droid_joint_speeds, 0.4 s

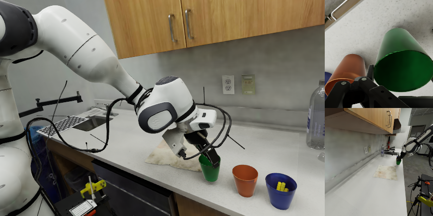R joints -3 8 -14 -139 9 166 -7, 548 -180 103, 32 -9 -94, 31 95 1, 78. Camera 141 -564 514, 51 80 -32, 80 -58 -17

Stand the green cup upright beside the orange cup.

[-0.03, 0.10, 0.04, 0.00, 0.09, 0.10, -0.07, 0.56]
